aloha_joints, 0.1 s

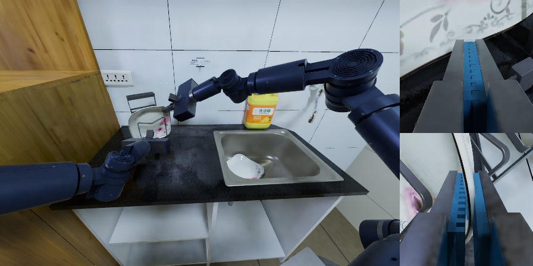R joints 26 76 132 59 -1 20 -87, 728 -111 340, 64 58 -50, 76 -38 52, 4. L joints -32 108 49 -73 -50 31 -116, 712 -48 206, 84 -34 -41, -38 -93 0, 0. Torso joints 268. Base. Head -23 31. Camera 143 -29 572, 79 -33 -52, -38 -92 1
[-0.565, 1.877, 0.850, -1.268, -0.870, 0.541, -2.019, 0.00, 0.462, 1.327, 2.304, 1.029, -0.019, 0.343, -1.527, 0.04, 0.268, 0.000, 0.000, 0.000, -0.401, 0.550]

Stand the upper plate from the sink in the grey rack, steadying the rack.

[-0.565, 1.877, 0.850, -1.268, -0.870, 0.541, -2.019, 0.00, 0.459, 1.331, 2.297, 1.011, -0.017, 0.361, -1.520, 0.00, 0.268, 0.000, 0.000, 0.001, -0.399, 0.549]
